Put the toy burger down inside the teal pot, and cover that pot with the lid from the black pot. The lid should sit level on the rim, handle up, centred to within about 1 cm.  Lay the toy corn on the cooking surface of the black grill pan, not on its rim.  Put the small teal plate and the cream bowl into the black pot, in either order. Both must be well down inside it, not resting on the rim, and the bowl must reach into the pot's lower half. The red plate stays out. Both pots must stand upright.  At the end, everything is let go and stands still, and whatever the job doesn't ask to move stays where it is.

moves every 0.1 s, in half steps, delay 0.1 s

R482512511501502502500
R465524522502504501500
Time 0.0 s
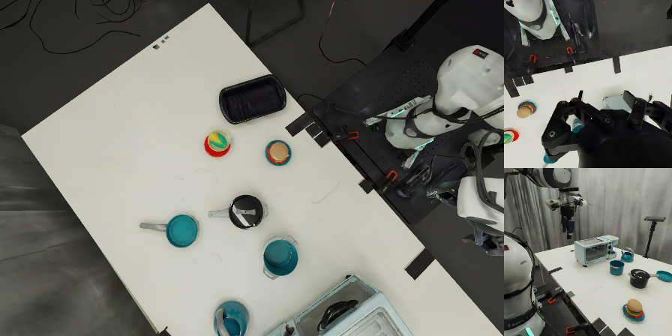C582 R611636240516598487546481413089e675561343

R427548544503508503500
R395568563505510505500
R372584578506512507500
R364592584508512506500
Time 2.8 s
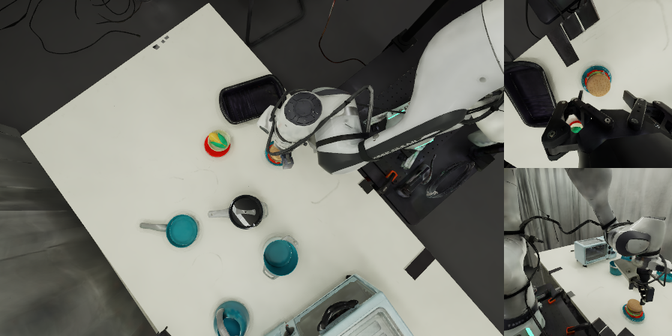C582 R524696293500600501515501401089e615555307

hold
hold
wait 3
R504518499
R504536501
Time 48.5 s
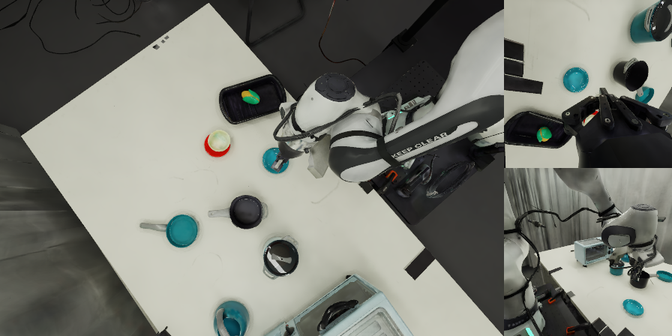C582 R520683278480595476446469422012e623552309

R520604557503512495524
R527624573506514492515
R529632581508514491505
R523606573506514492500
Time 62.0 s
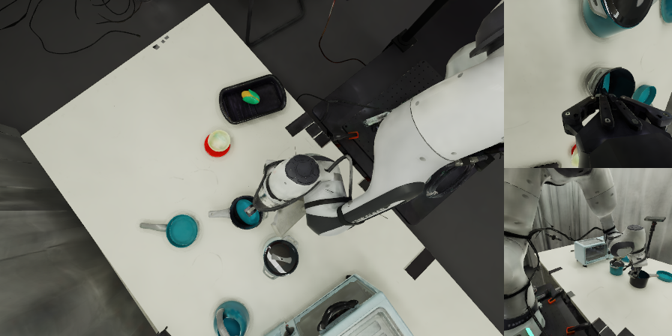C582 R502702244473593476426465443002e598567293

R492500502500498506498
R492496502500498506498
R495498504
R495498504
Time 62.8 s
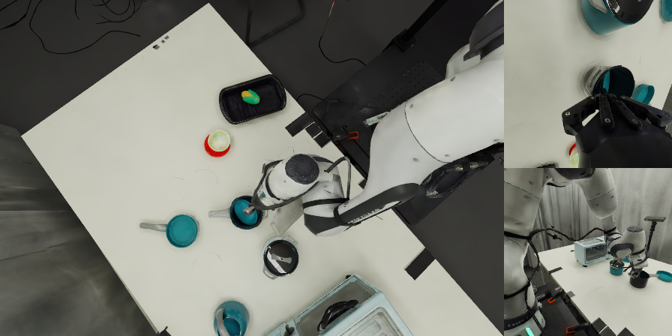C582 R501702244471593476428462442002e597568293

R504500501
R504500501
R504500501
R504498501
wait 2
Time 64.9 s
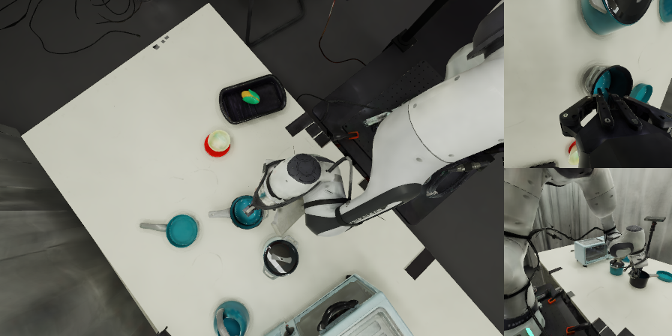C582 R500699245470592476428462442013e599566293

R497436503501506496500
R487448541501512496500
R478464577503518495500
R468496623504520493500
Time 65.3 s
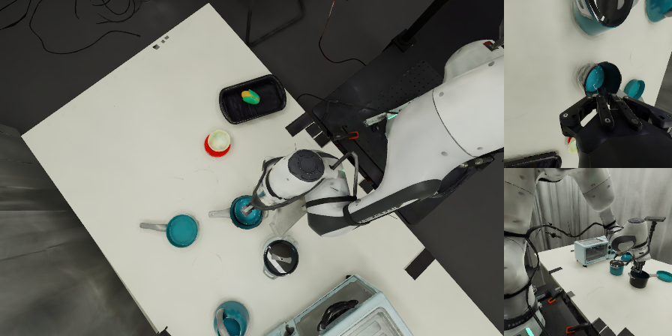C582 R498690248469592477425461446013e603563294

R463520650504522493500
R458536661504522493500
R455544664502520493500
R452548661502520493500
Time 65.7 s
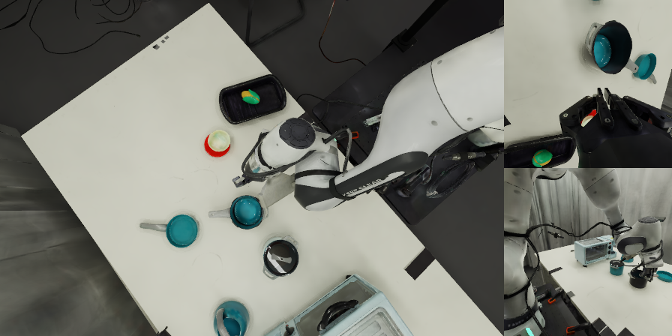C582 R492692272468593483418464456013e602563299

R449552658500518494500
R445552651500518494500
R439552644500518494500
R443546614501514496500
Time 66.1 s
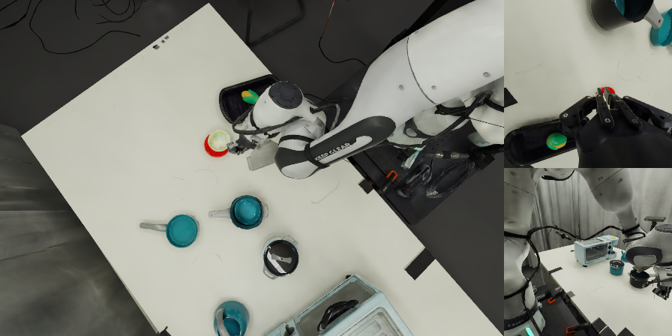C582 R488697294468594487413466464013e598564304

R448540588499510496500
R459532547
R470524519
R476518503
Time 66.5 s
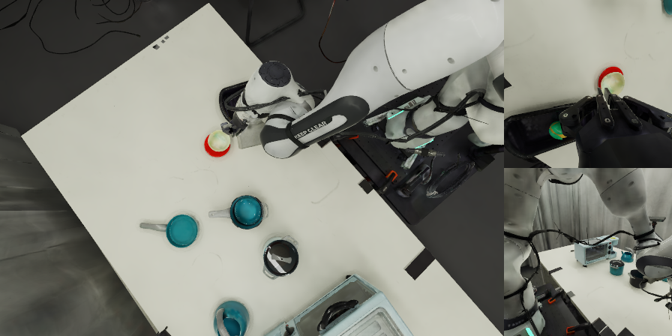C582 R484700309469594490410467471013e593568307

R480514495
R482514497
R482514497
R485514498
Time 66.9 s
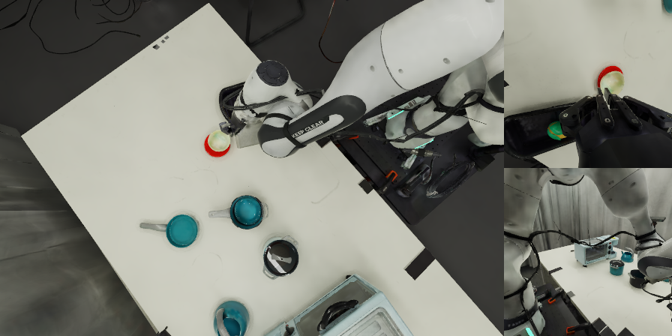C582 R483701308469595489410467470013e592569308

R488512501
R494508500
hold
hold
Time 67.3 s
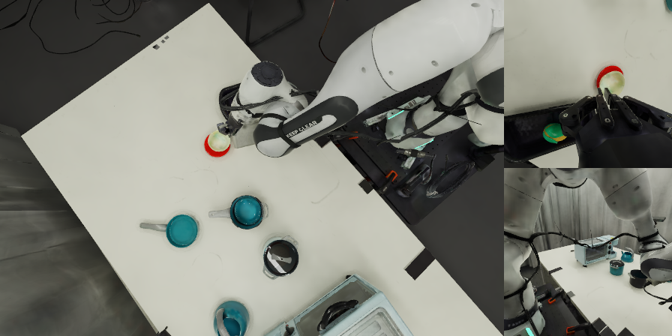C582 R481703308470595489410468470013e590570308

R501496498
R504496499
R504496501
R504496501
R504496501
R504496501
R504496501
R504496501
R504496501
R504496499
R504498499
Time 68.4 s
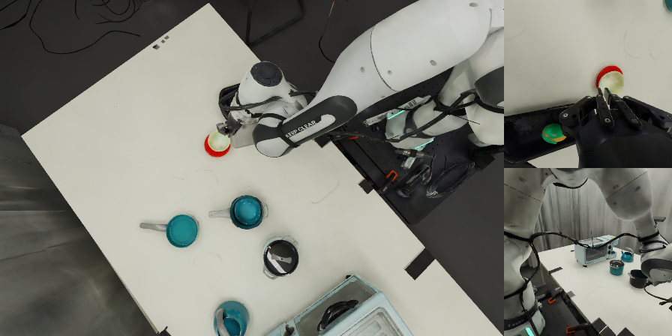C582 R481702308469595489410467470013e590570308

R506500500
R506500500
R504500501
hold
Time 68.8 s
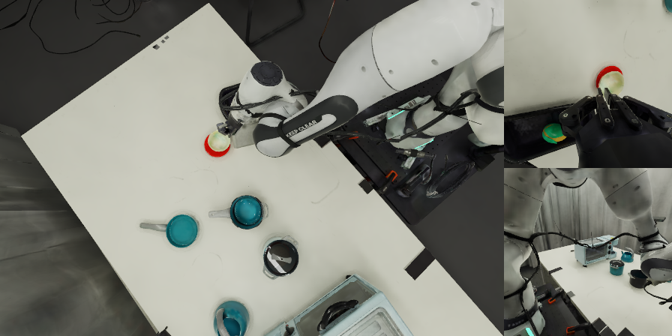C582 R481702308470595488410468470013e590570308

hold
hold
R496518499502500499518
R492534500502500499518
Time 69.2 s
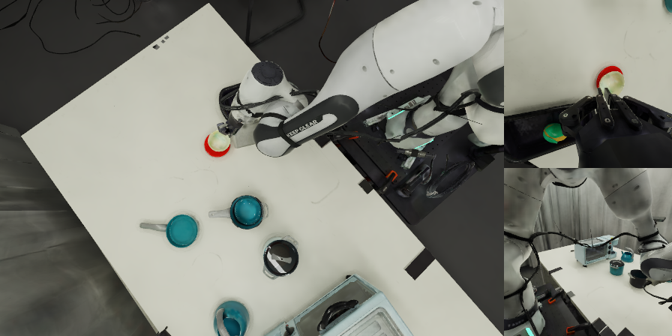C582 R481702308470595488410468470015e590570308

R487548498502500499515
R479558498501500502505
R473556499
R465550502
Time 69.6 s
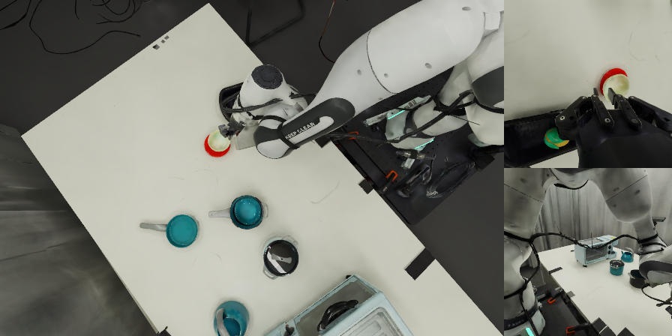C582 R483707307471595488410469469030e588572308

R466536504
R468524503
R470516502
R471512502
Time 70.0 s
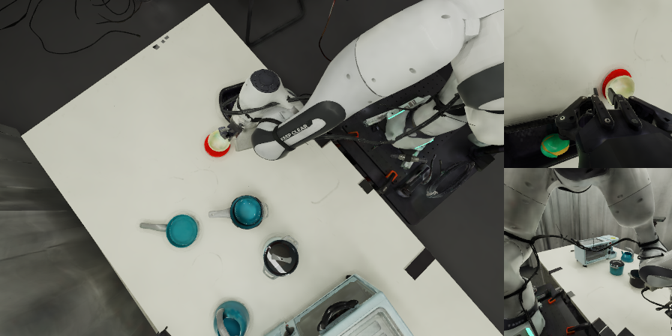C582 R482710307471595488410469469030e586574308

R474512503
R478514502
R484512502
R490508503
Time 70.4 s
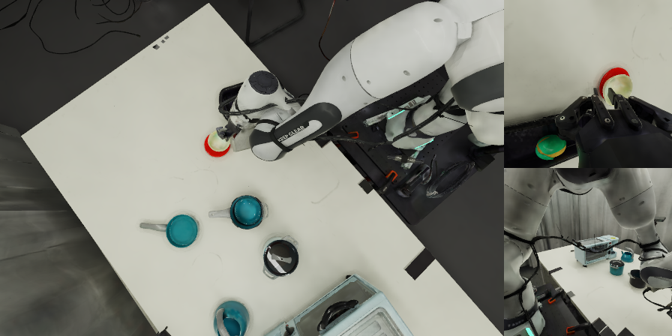C582 R479712308470595489410467470030e584575308

R496502501
hold
R502494499
R504494499
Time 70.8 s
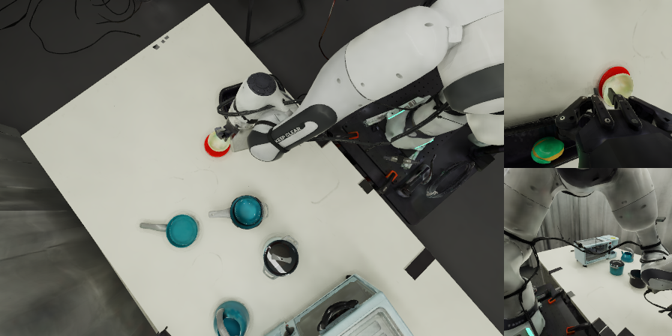C582 R478712308469594489411467470030e583576308

R504496499
R506496498
R506496498
R506496498
R504496501
R504496501
R504496501
R506496500
R506498500
R506500500
R506500500
R504500501
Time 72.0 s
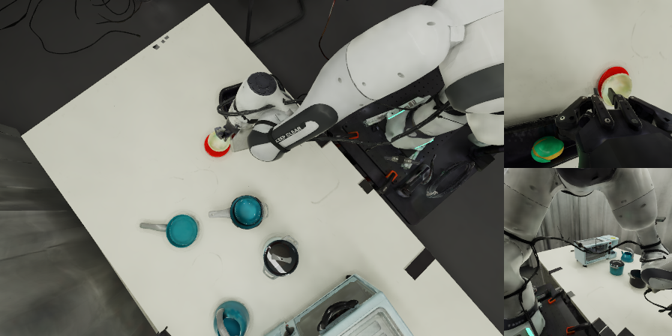C582 R478712308469594489411467470030e584576308

hold
hold
R500500500499500498470
R500500500499500498470
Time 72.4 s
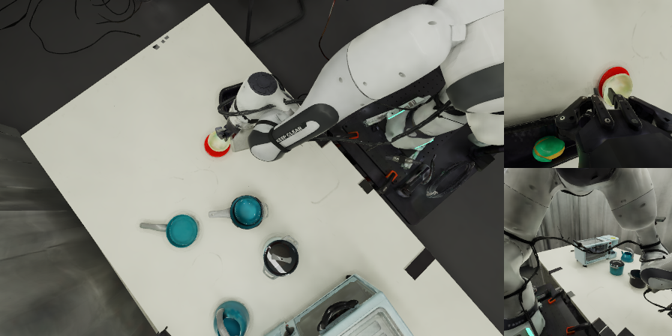C582 R479712308469594489411467470029e584576308

R500500500499500498472
R500500500499500498483
R500500500500500500493
hold
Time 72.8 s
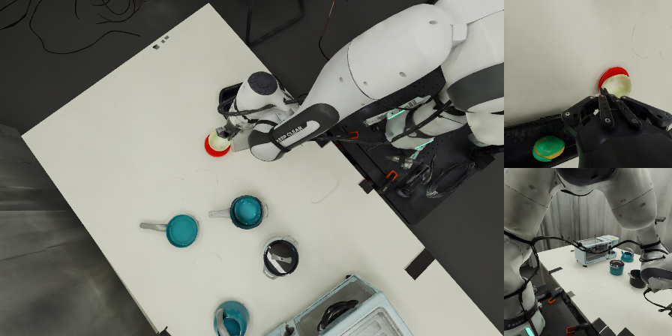C582 R478711308469594489411467470004e584576308

R501506502
R501506502
R501506502
R501506502
R501506502
R501506502
R501504502
R501504502
R501504502
R501504502
R501504502
R501504502
R501504502
R500504500
R500504500
R500504500
R500504500
R500504500
R500504500
R500486500
R500468500
R502442499501498498497
R501418498503498495496
R506380476504496491497
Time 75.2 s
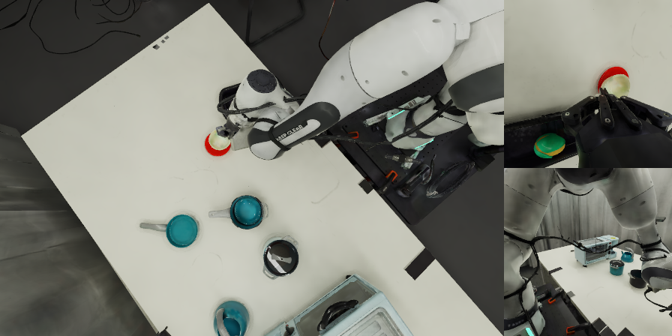C582 R479709309471595489410469468003e586574307

R510352454505494488497
R520352411506492486497
R533366382508492485497
R544402356508494485497
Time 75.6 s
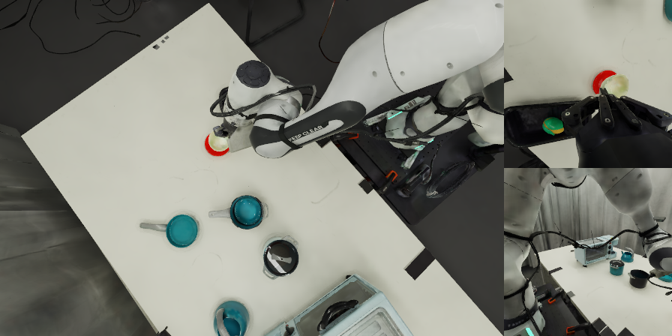C582 R482693301480598491410478462003e594568304

R550432347509494487497
R551452344509494487497
R551460348509494487497
R547460351509496487497
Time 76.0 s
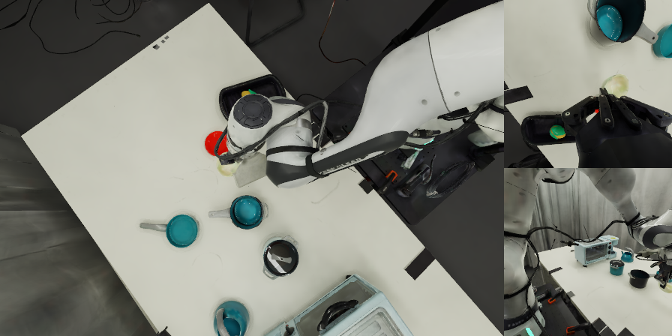C582 R491688277490599493411488457003e600564298

R545456352509496487497
R540454354509496489497
R536456355509496489497
R524462381509496493497
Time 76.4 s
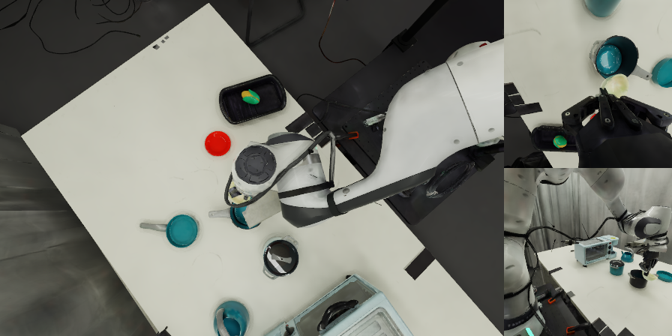C582 R501685255499600497412497453003e602564292

R513470405507498496497
R496476443
R487480470
R483480484
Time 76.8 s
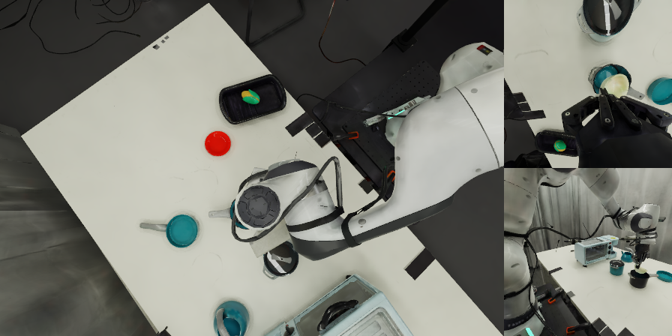C582 R504684245502600498413501451003e603565289

R484478488
R485478490
R485476490
R488480489
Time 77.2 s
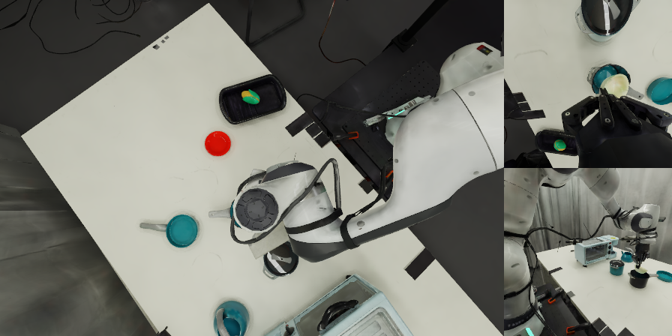C582 R503683245501600499413501451003e602566288

R495486489
R500494492
R501498498
R502502499
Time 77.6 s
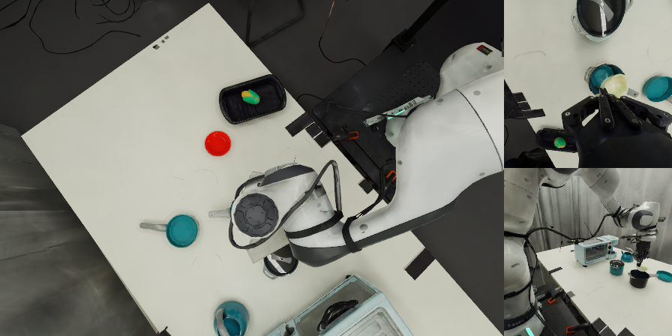C582 R502681243500600500412500452003e602566288

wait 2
R502522499
R502542499
R502568499
R499588498
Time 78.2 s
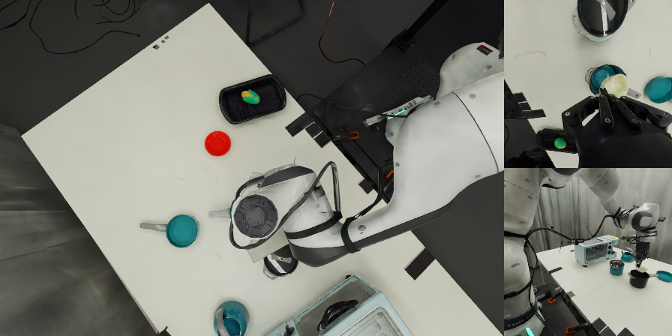C582 R503684244502600501412502452003e601567287

R497600497
R497604497
R497588497495500504497
R497570497494500502497
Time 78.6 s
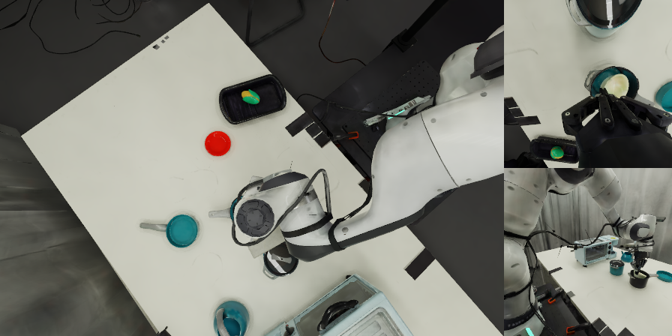C582 R503699244502600503412503452003e597572284

R497548497492500502497
R495532495492500502497
R495516495493500504497
R495508495493498504497
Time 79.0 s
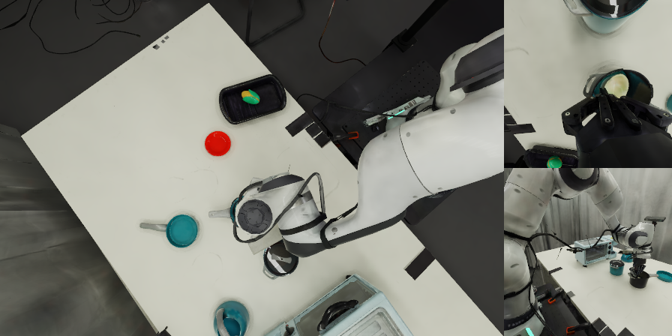C582 R503706244502600503412503452003e594575282

R495502495493498504497
R496502495492498502497
R497502497494498502497
R497502497494498502497
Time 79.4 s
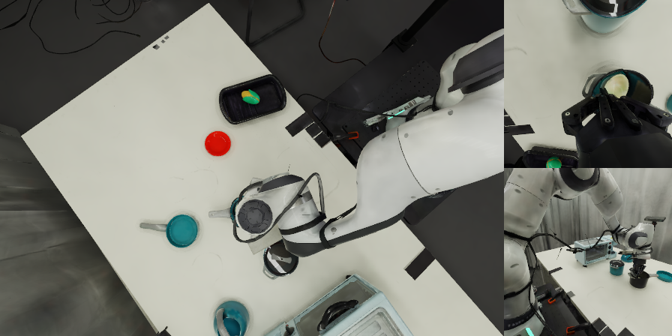C582 R503706244501600502412502453003e594575282

hold
hold
hold
hold
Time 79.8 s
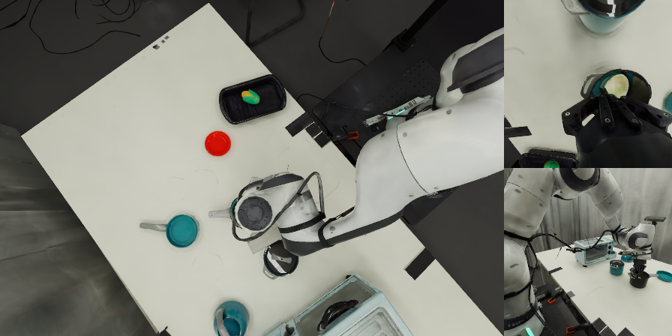C582 R502706243501600500412501452003e594575282

hold
hold
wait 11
R502498501500500500514
R502496501500500500512
